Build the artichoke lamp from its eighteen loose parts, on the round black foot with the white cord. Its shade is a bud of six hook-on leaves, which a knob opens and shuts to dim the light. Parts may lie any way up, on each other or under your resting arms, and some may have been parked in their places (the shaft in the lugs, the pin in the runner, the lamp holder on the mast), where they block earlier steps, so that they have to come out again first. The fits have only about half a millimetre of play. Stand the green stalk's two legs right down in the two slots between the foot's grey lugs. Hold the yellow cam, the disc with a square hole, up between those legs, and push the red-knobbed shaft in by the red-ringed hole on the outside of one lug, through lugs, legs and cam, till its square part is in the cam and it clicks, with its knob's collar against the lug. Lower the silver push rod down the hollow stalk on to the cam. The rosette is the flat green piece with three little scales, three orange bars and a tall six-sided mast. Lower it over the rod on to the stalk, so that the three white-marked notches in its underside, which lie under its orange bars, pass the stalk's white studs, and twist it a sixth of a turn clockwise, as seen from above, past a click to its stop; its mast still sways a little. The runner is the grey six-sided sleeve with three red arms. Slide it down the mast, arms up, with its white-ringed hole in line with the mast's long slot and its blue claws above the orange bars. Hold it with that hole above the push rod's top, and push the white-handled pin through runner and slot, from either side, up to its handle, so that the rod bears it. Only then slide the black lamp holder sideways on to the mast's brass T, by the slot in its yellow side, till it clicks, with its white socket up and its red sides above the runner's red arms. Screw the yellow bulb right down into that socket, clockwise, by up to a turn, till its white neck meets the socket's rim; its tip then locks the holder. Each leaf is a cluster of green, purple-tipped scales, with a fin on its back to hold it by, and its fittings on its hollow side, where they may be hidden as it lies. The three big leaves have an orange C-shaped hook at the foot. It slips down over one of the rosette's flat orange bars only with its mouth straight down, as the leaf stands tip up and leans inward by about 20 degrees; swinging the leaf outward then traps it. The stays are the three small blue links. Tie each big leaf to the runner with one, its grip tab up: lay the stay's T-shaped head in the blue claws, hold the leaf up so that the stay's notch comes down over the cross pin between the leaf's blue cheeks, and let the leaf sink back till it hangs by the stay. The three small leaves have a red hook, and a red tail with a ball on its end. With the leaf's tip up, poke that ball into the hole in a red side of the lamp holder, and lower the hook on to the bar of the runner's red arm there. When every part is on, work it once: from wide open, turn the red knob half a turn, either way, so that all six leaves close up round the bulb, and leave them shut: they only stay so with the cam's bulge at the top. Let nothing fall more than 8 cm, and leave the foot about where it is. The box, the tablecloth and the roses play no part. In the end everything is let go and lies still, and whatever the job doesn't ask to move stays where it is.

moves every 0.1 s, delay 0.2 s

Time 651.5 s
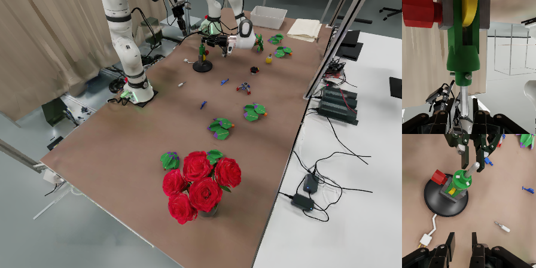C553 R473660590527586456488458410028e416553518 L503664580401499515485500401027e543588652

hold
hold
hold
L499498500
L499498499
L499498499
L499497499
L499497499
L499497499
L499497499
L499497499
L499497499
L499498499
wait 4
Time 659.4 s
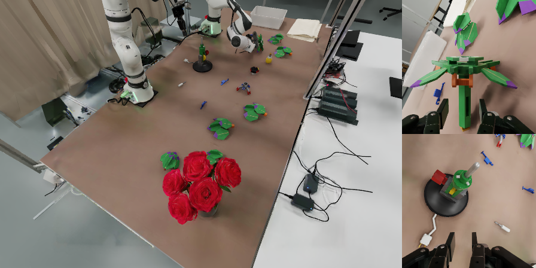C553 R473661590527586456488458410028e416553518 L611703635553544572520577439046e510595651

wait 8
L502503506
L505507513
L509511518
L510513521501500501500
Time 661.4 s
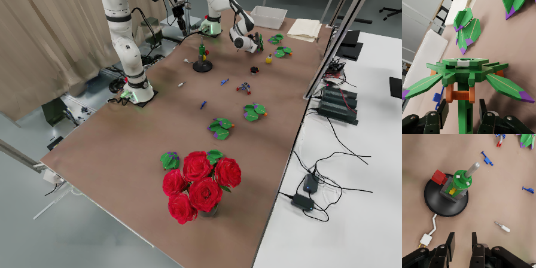C553 R473661590527586456488458410028e416553518 L616707643552542574520578441046e512597650

L504509510
L503507509
L502506506
L500505505
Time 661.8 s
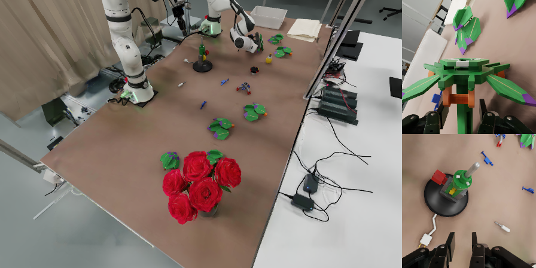C553 R473661590527586456488458410028e416553518 L617708645552542574520578441046e512597649

L500505504
L499505504
L499505504
L499505504
L499505504
L499505504
L499504504
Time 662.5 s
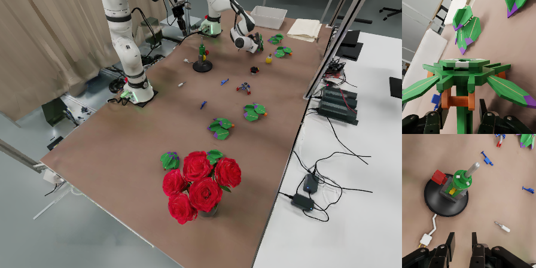C553 R473661590527586456488458410028e416553518 L617708645552543574520578441046e512597649

L498502503
L498500501
L498498500
L498498499
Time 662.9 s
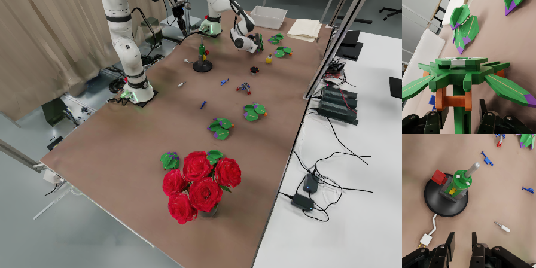C553 R473661590527586456488458410028e416553518 L618710646553543573519578441046e512597649

L497498499
L497498499
L497498499
L497498499
L497498499
L497498499
L497498499
L498498500
L498498501
L499499501
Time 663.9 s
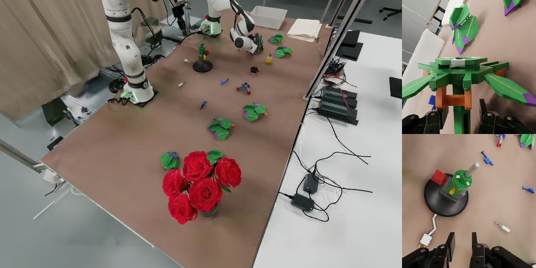C553 R473660590527586456488458410028e416553518 L617709645553544573519578440046e512597650

hold
hold
hold
hold
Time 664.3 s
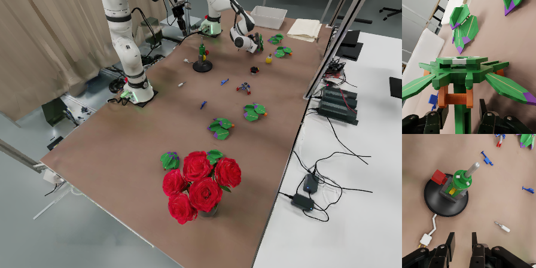C553 R473660590527586456488458410028e416553518 L617709645552544573519578440046e512596650

hold
L500499501500500500460
L500499501500500500460
L500499501500500500460
L500500500500500500473
L500500500499500500477
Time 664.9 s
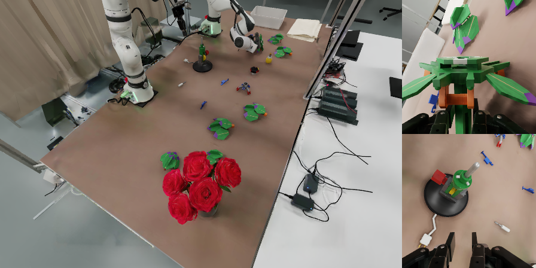C553 R473660590527586456488458410028e416553518 L617709646552544573519578440023e513596650

L500500500499500500477
L500500499499500500477
hold
hold
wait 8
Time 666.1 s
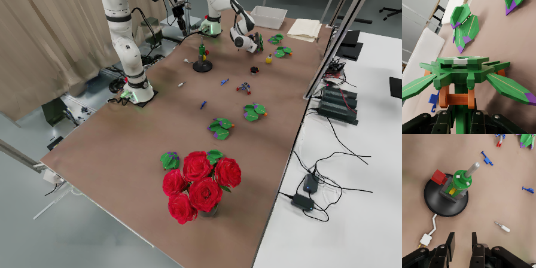C553 R473660590527586456488458410028e416553518 L617709646552544573519577440023e512596650

R504497500499497501500 L501492500
R507494500499493501500 L501484500
R513489500498488502500 L489476493498497504490
R518485500497484502500 L477471486496493509490
R527476499495477503500 L455471471492488517490
R534468498493471502500 L438474458489484524490
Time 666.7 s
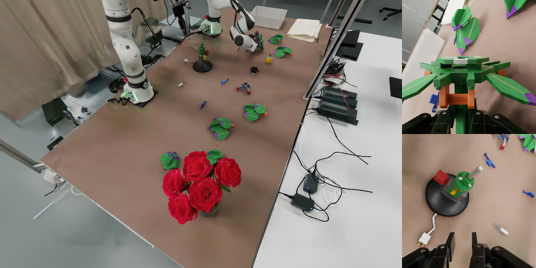C553 R475659591527586457497456410028e416553517 L615706644551546572519576438023e513592652

R541459496491465502500 L432468447487484529490
R544454494489462501500 L432463442486485530490
R544450493487460500500 L438453442486487530490
R543448492486459500500 L443446444486488529490
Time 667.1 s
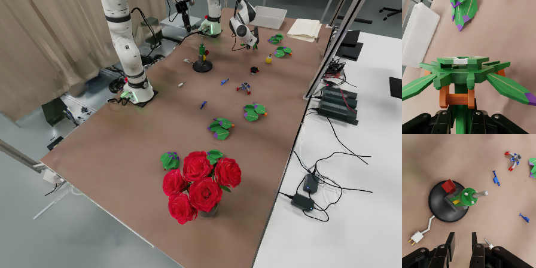C553 R486649591534585460532449420028e414552515 L594696629525567570512570429023e518580659

R541447491485459500500 L449437448486491528490
R541446490484460500500 L451432450486493527490
R540444488483461499500 L452429452484495527490
R538443487481461499500 L451428452483497528490
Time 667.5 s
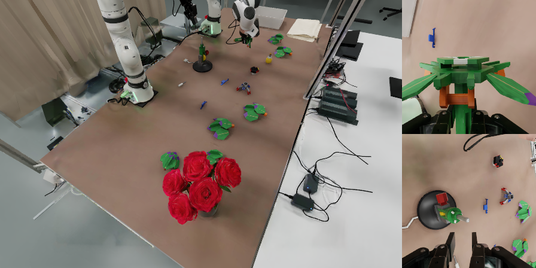C553 R496637589544582463560443444028e410551512 L581680617503579561505561421023e524571665

R536443486480462499518 L449430449481499529490
R534443485479463498518 L448431447479501530490
R531444485479465498516 L448435442477503530490
R529446484479467497500 L448438440475504530490
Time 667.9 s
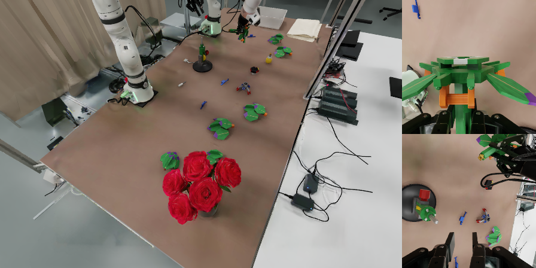C553 R506622586554578467577439482043e405549509 L566660603478587544496544410023e530564673

R526449484480470497500 L451438441474504528490e519496506
R524451484481472497500 L454437443474505527490
R521455484482476497500 L460437450476505524490
R519458485483478496500 L466437455477505521490
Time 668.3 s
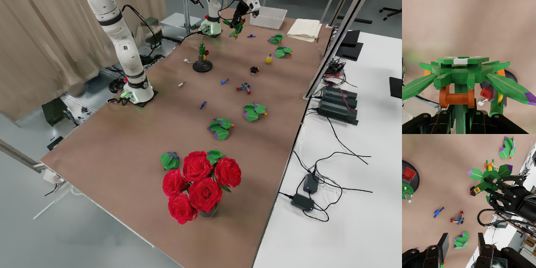C553 R513608582561573470579441518046e401549506 L551643586455587521487517402023e535561677

R517464486485481496500 L472442463480505517490
R517469486486482496500 L475445469482505515490
R517478487489486496500 L479453475485505513490
R518486487492490496500 L482460479487505511490
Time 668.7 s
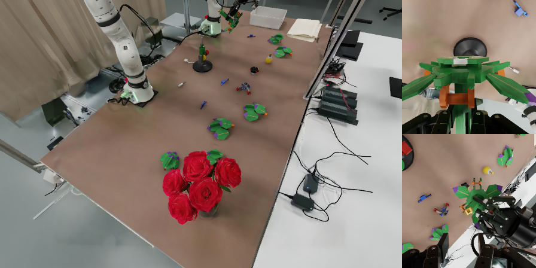C553 R518599579566570472574447542046e398548504 L543626575440580504486494401023e537559680

R516493489494493495500 L486468483489505509490
R514498491496495495500 L488473486491505507490
R510499494497496495500 L490480489493505506490
R507498496498497496500 L492485491495505505490
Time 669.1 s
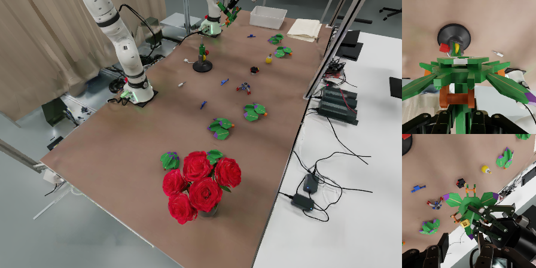C553 R522597576568568472571449549046e398548503 L539617570434575496487483402023e538558682

R505497497498497496500 L493488493496505504490
R505496497498497496500 L493490494496505503490
R505496497498497496500 L494490494497505503490
R505496497498497496500 L494490494497505503490
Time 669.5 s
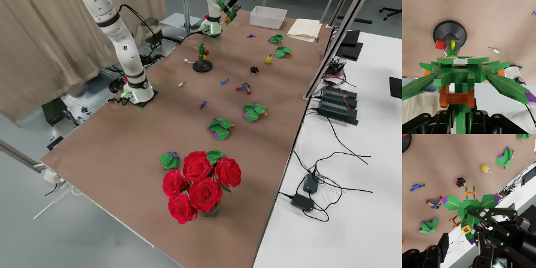C553 R522598576568568472571449549046e398548503 L539616570434575495487482403023e538558682

R505496497498497496500 L494490494497505503490
R505496497498497496500 L494491494497505503490
R504497497499497497500 L494491494497505503490
R501497497499498497500 L494491494497505503490
R499497497 L494491494497505503490
R497496498 L494491494497505503490
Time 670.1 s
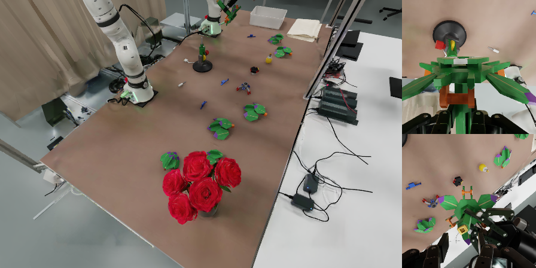C553 R524598576570566473568448552046e398548503 L539616570434575495486482403023e539558682

R496496498 L496494494498504502490
R496496498 L499498494499502501490
R496496498 L500502495
R496497498 L500503496
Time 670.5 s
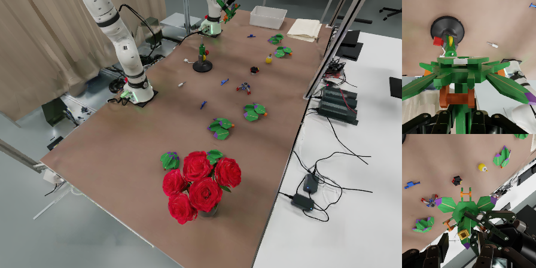C553 R524597576570566473568448552046e398548503 L537613569432573496484479404023e539558682

R497497498 L500502497
R497497498 L500502497
R497498499 L500501497
R498498499 L500502497
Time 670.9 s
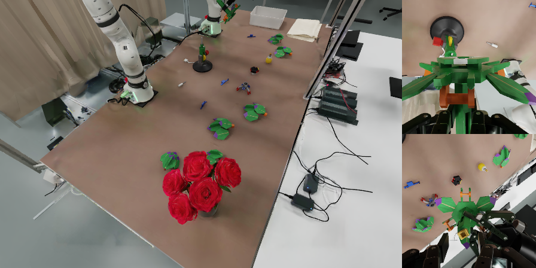C553 R524597576571565473568448552046e397548503 L537613569432573496484479404023e539559681

R498498499 L500502497
R498498499 L500502497
R498498499 L500502497
R498498499 L500502497
R498498499 L500502497
R498499500 L501501498
hold
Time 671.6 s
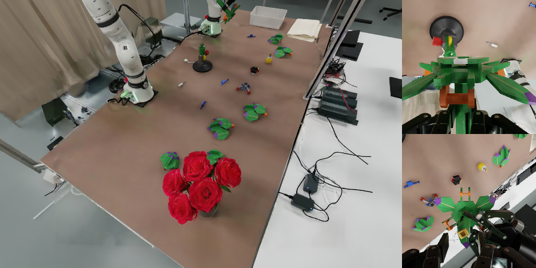C553 R524597575571565473567448552046e397548503 L537614569432573496484479404023e539559681

hold
hold
hold
hold
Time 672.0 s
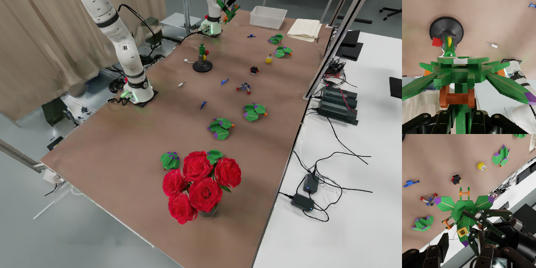C553 R523596575571565473567448552046e396548503 L537614568432573496483479404023e539559680

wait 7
R507507497
R513513495501500501500
R517517493
R518518493
R517517495
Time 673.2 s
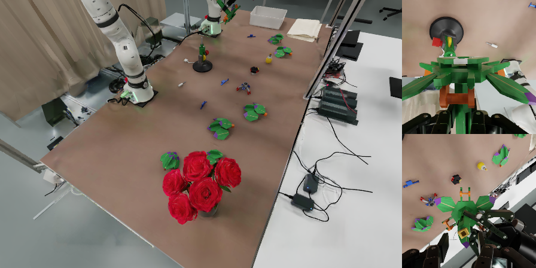C553 R525599573571565473567447552046e397548502 L538614568432573496483479404023e539559680

R516515498
R515512500
R514511501
R514510501
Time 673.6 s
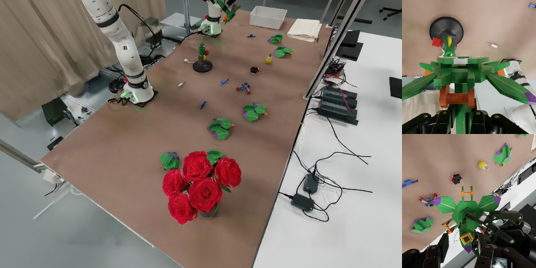C553 R528602571571565474567447552046e398548502 L538614568432573496483479404023e539559680

R514510501
R514510501
R513508501
R511507502
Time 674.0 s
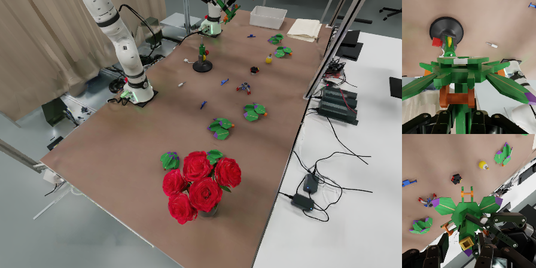C553 R530604571571565474567447552046e399548503 L538614568432573496483479404023e539559680

R509505503
R507504503
R507503503
R507503503
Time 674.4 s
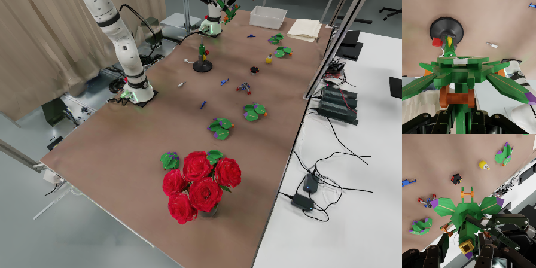C553 R531605570571565474567447552046e400548503 L538614568432573496483479404023e539559680

R507503503
R507503503
R507503503
R506503503
R505501503
R503500504
R502498504
R502497504
